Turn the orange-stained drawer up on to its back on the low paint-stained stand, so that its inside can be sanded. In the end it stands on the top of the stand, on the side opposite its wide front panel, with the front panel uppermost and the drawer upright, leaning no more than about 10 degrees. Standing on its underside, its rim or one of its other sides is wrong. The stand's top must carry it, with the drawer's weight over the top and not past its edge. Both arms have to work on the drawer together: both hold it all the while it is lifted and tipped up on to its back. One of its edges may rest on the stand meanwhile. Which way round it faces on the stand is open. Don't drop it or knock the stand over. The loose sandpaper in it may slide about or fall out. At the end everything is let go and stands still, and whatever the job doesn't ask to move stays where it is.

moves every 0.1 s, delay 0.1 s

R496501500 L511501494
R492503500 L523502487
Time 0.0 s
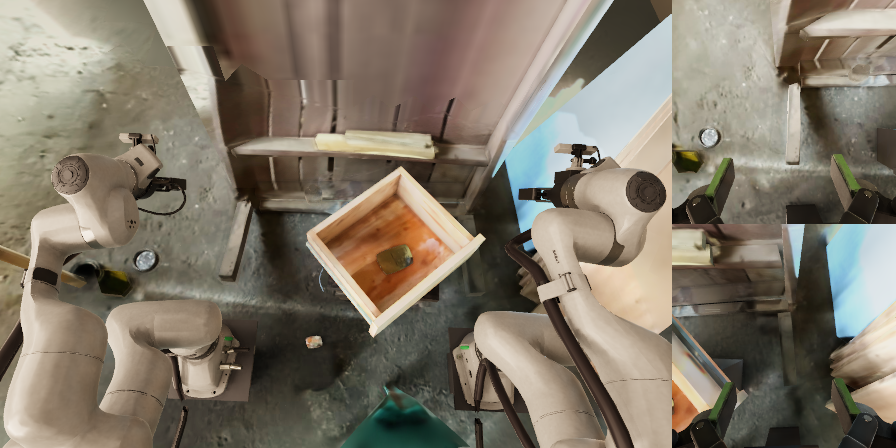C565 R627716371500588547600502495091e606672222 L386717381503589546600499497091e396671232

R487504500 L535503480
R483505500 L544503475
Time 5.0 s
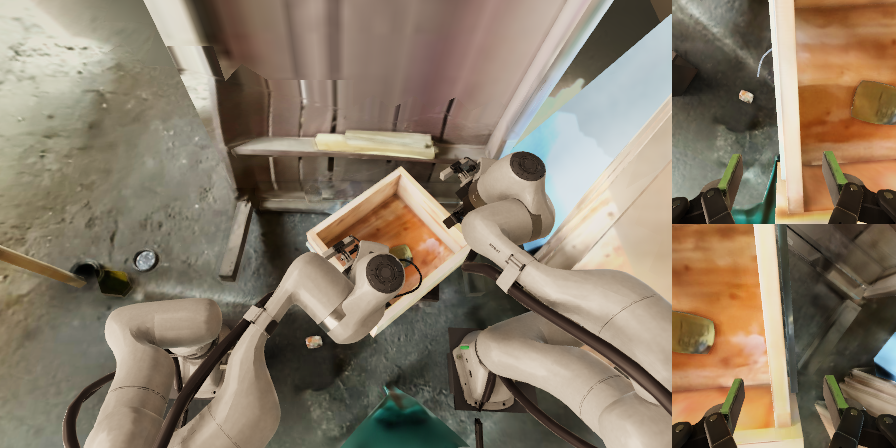C565 R581741368491598516581498558078e622655244 L509741316488598518581499559078e422680230

R493502503499497502493 L513504493497498500493
R493503504500497502495 L512505494497498500493
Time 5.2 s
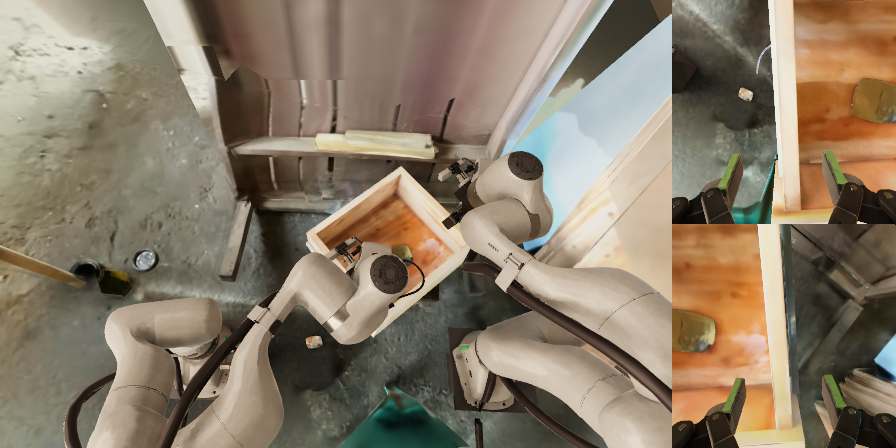C565 R581742368491598515581498559074e622655245 L510742315488598517580499560075e423680231

R492504504500498502500 L512506494498498499500
R493504505500498503500 L511506496
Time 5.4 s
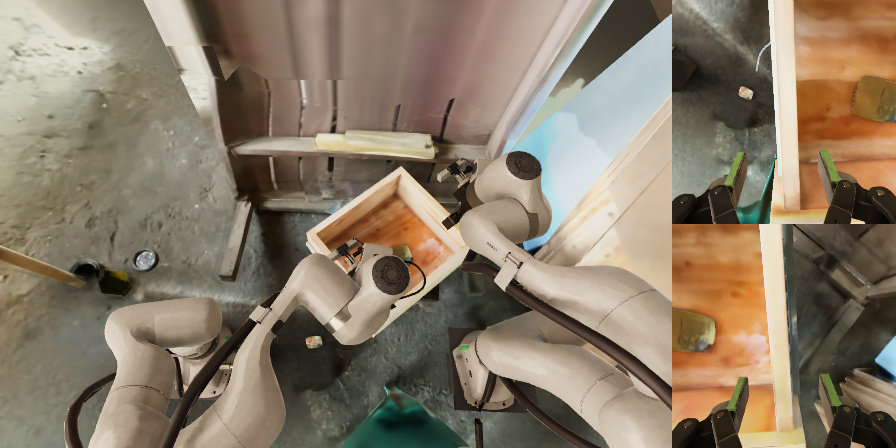C565 R581743368491598515580498560071e622654246 L511743315488598516580500560071e423680231

R493505504500498503500 L510505497
R494503504501498503500 L509503498
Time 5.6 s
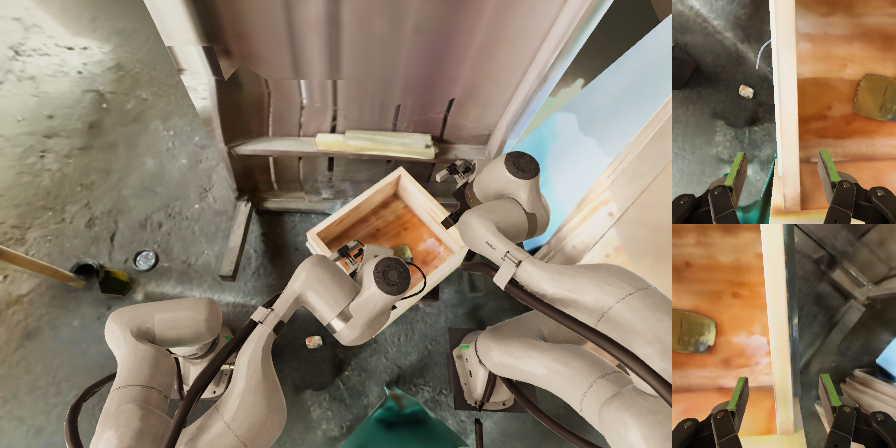C565 R580744368491599514580499560071e622654247 L511744314488598516580500560071e424680231

R495501503501498502500 L509502499
R495500502 L509501500
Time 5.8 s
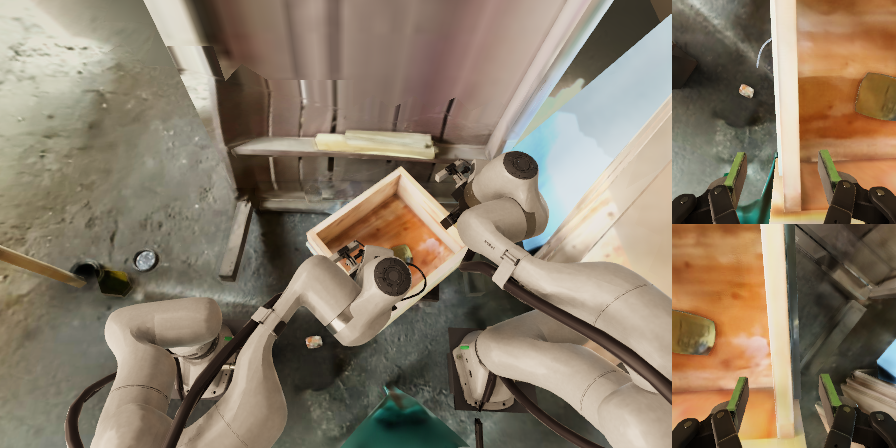C565 R580744369491599514580499560071e621653247 L512744314488598516580500560071e424680231

R496499502 L509500500
R496499502 L509500500
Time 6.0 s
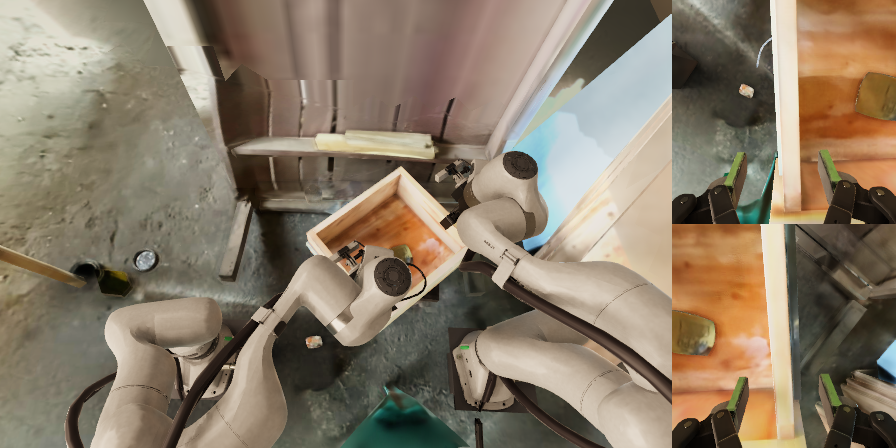C565 R580745369491599514580499560071e621653248 L512744314488598515580500560071e424680231

R496499502 L509500500
R496499502 L509500500
R496499502 L509500500
R496499501 L508500500
R498500501 L506500500
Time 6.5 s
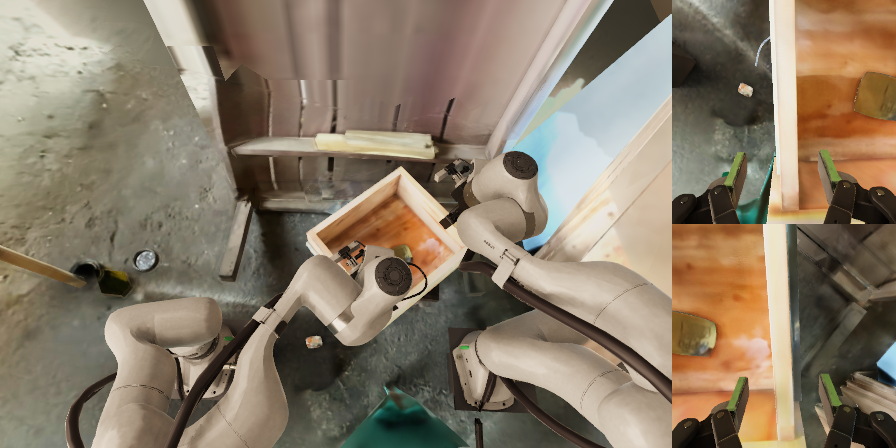C565 R579744369490598515579499561071e621653248 L512745314488598515579500561071e424680231

R499500500 L504500500
hold
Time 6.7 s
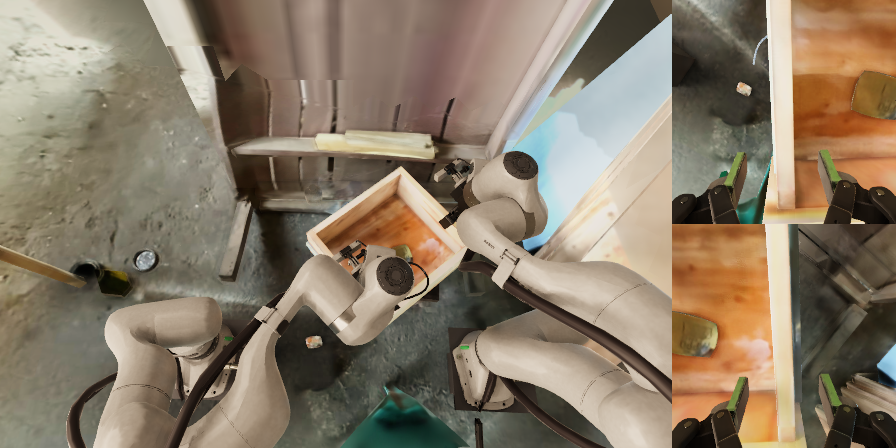C565 R579744369490598515579499561071e622653248 L513745314489598515579500561071e425680231

hold
hold
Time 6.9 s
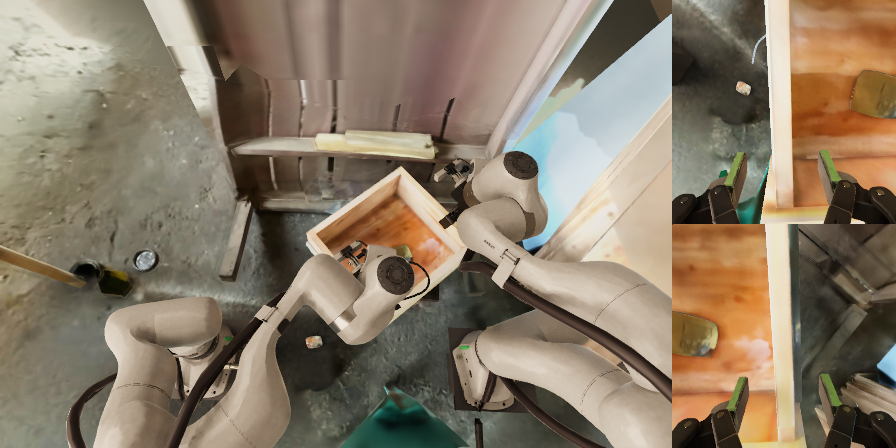C565 R579744369489598515579499561071e622653248 L514745314489598515579500561071e425680232

hold
hold
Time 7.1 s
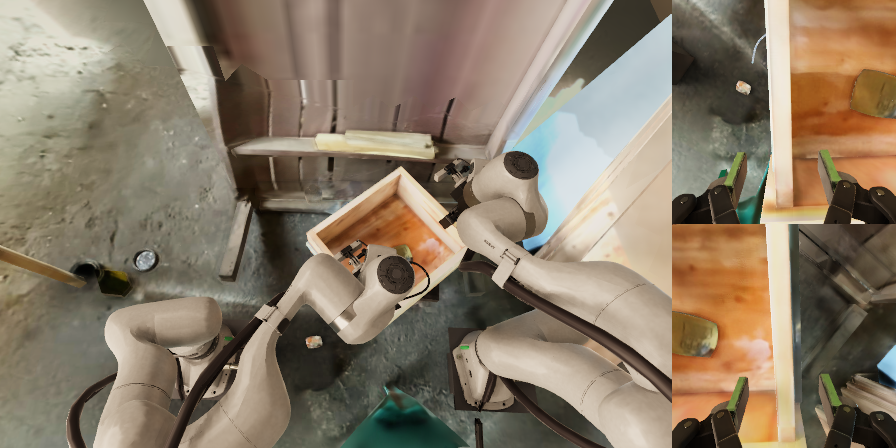C565 R579744369489598515579499561071e622653248 L514745314489598515579500561071e425680232

R499510501 L498509501
R498519502 L498518502
R497527503500500500486 L496526503500500501486
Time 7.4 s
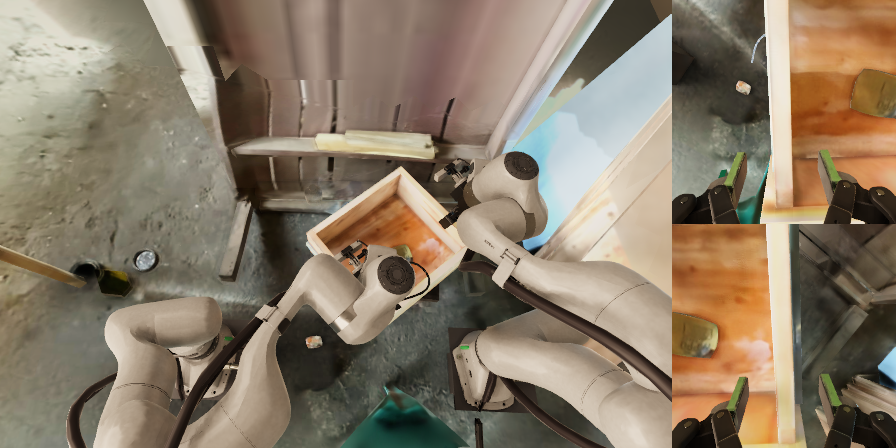C565 R579745369489598515579499561071e622653248 L514745314489598515579500561071e425680232

R497528503499500500486 L494529505500499501486
R497526503499500500489 L493527506500499500488
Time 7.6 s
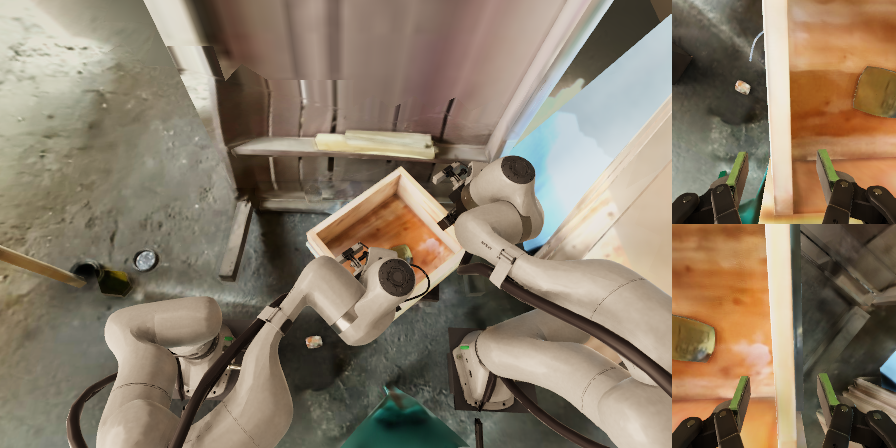C565 R578749370489598516579499561063e621652250 L515749314488598515579500561063e426680232

R498520503 L493521506
R498516503500500500489 L493517506501500500489
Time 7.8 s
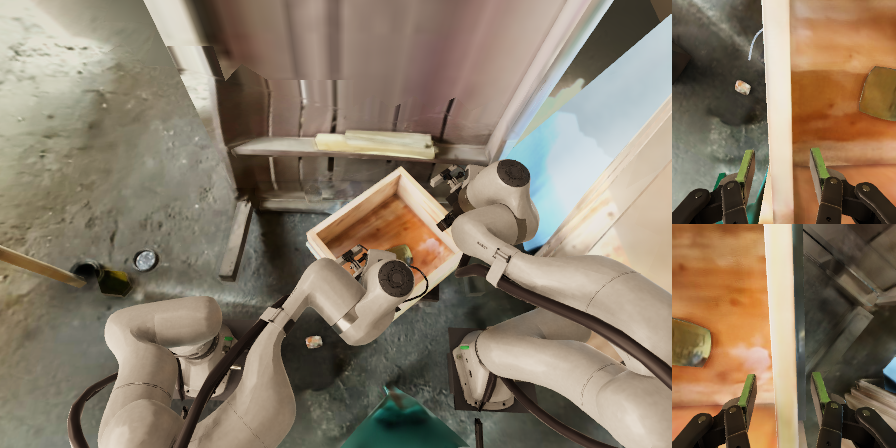C565 R578753370489598515579500561057e620651252 L514753314488598514579501561057e426681232

R498512503500500500489 L493514505501500500489
R498511502500500500492 L494512505501500500492
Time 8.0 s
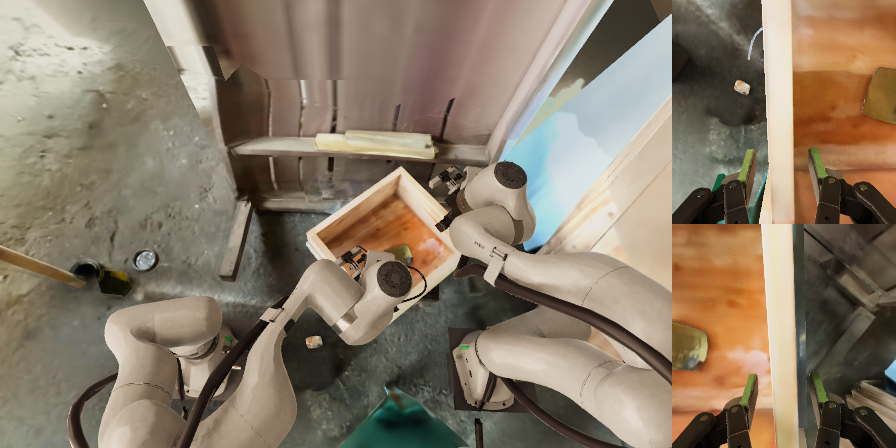C565 R578755371489598515579500561050e620650254 L514755314488598514579501562050e427681232

R499510502 L494512506
R499508501 L494510506
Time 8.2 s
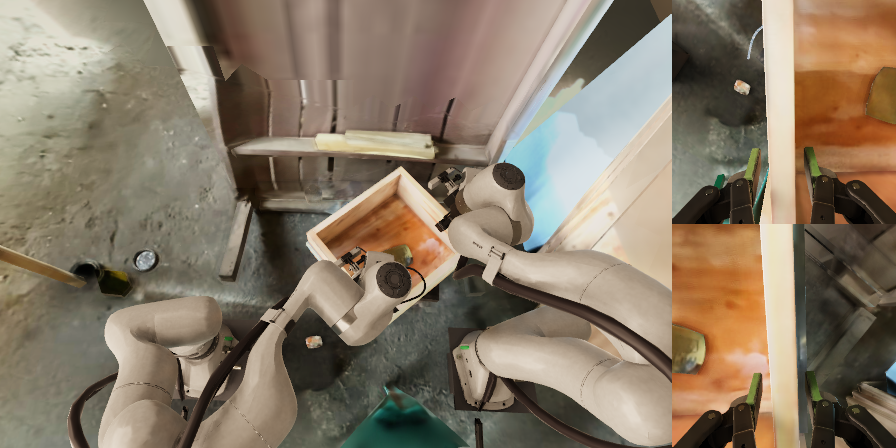C565 R577757371489598515579500561046e620650255 L514757314488598514579501562045e427681231

R499507501 L494510506
R499507501 L494510506
